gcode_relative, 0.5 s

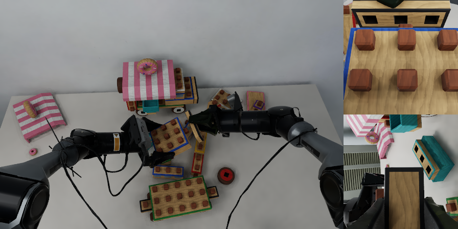R 389 -72 166, 27 88 -40, -5 -41 -91, 31. L 349 18 138, 18 -91 -37, -96 -24 14, 95. Camera 14 15 800, 54 -3 -84, -5 -100 0

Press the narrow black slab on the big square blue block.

T1 G91 G1 X-3.1 Y5.9 Z-0.8 A0.1 B-0.9 C0.5 S0.0
T2 G91 G1 X0.0 Y0.0 Z0.0 A0.0 B0.0 C0.0 S54.5
